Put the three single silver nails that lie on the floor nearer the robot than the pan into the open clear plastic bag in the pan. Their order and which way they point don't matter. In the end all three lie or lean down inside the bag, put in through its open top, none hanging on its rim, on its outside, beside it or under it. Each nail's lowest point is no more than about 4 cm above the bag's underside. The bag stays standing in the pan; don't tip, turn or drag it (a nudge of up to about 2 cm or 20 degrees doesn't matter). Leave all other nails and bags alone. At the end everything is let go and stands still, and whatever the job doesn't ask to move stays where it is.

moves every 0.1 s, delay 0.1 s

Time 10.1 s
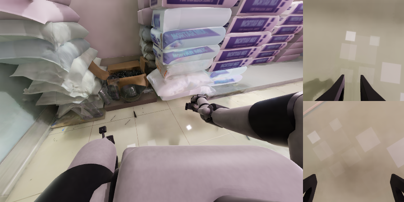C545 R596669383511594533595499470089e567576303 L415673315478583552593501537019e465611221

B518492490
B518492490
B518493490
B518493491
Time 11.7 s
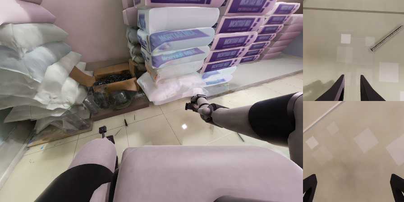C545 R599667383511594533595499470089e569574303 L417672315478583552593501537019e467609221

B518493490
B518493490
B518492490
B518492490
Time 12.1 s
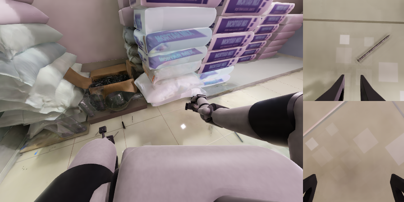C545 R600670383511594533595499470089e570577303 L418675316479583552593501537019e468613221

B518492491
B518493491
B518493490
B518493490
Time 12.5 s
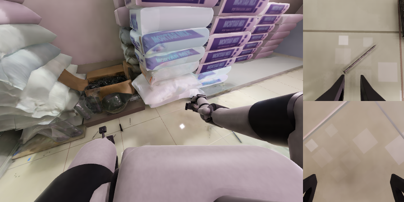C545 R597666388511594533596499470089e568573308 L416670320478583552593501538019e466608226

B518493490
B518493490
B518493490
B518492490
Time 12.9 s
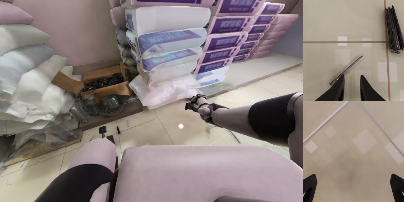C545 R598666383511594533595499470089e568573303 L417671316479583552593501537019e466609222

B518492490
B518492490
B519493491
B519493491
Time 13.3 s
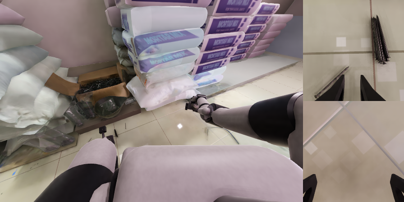C545 R599668382511594533596499471089e571575302 L419673313478583552592501538019e469611219

B518493490
B518493490
B518493490
B518493490
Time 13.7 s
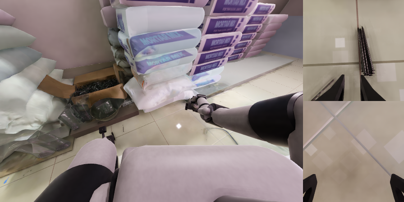C544 R593665384511594533595499470089e563572304 L412670317478583552593501537019e461608222

B518493490
B518492491
B518492491
B518492490
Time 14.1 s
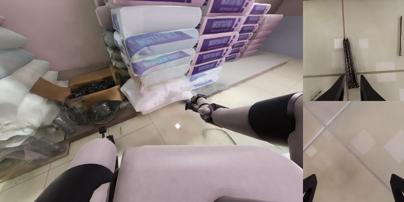C545 R596664383511594533595499470089e567572303 L415669316478583552593501537019e465607221

B518493490
B518493490
B518493490
B518493490
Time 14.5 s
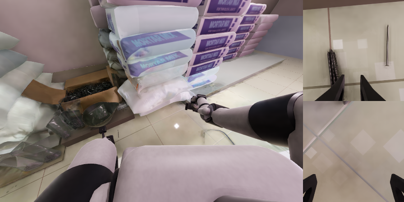C546 R599670383511594533596499470089e570577302 L418675314478583552593501538019e468612220

B519493490
B519493490
B519493490
B518493490
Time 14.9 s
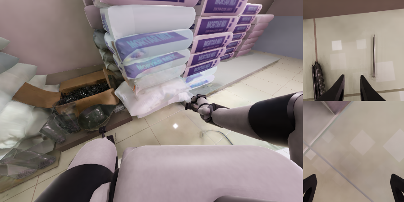C546 R599671386511594533595499470089e570578306 L418676319479583552593501537019e467613225

B518493490
B513494494
B509496497
B505498499
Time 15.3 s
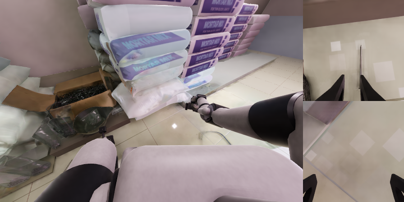C545 R599669376512594533595499468089e567576297 L416674313480583552594501535019e463611218

hold
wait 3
L499503502
L499505504
L499505505
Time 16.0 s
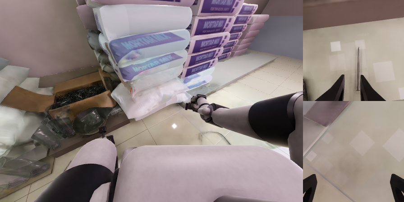C545 R598666385511594533596499471089e570573304 L418671315478583552592501538019e468608222

L499506506
L499506507
L498505506
L498505506500501501500
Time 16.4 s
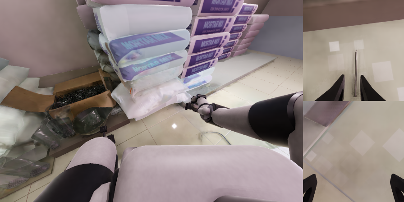C545 R598666385511594533596499471089e570573304 L418672318479583552592500538019e468609224

L497506506
L498505506
L497504506
L498505507
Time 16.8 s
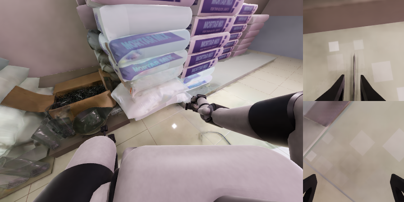C545 R598666385511594533596499471089e570573304 L418674319479583552593499538019e467609226

L498506506
L498505506500501501500
L497505506
L498505505
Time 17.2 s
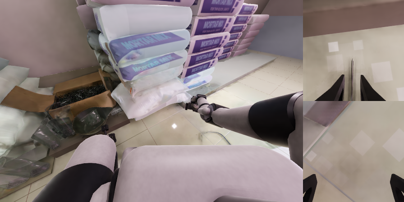C545 R598666385511594533596499471089e570573304 L418676321480583552593499538019e467609228

L497505506
L497505507
L497505506499501501500
L498506504
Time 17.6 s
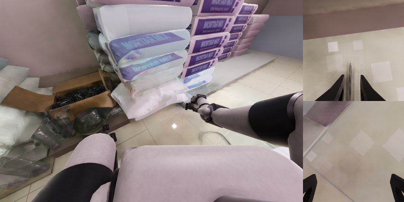C545 R598666385511594533596499471089e570573304 L418678323480583552593499537019e466610230

L497507502
L498507501
L498505501
L498503502
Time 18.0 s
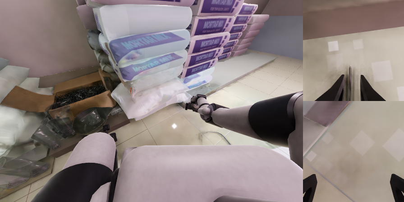C545 R598666385511594533596499471089e570573304 L417680324480583552593499537019e466610231

L498504501
L498504500
L498504501
L498504501
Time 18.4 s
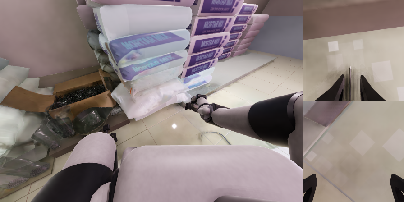C545 R598666385511594533596499471089e570573304 L417681324480583552593499537019e466610231

L499505501
L499504501
L499504501
L498504501
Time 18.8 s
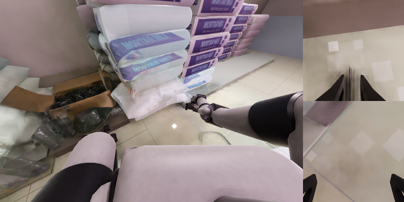C545 R598666385511594533596499471089e570573304 L417682324480583552593499537019e466610232

L498505501
L499505501
L499504501
L500500500
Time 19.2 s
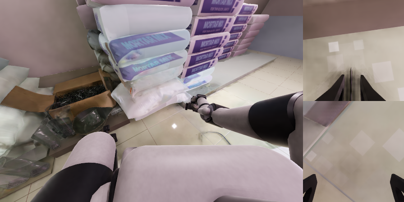C545 R598666385511594533596499471089e570573304 L417683324479583552593500537019e465610232

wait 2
L500502499
L500503499
L500504499
L500503500500500500482
L500502500500500500482
L500501500501500500493
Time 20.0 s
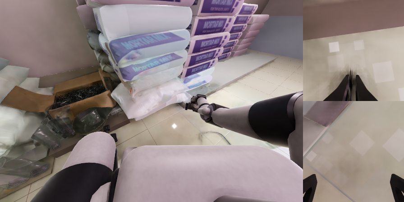C545 R598666385511594533596499471089e570573304 L417683324479583552593500537005e465610232

hold
hold
hold
hold
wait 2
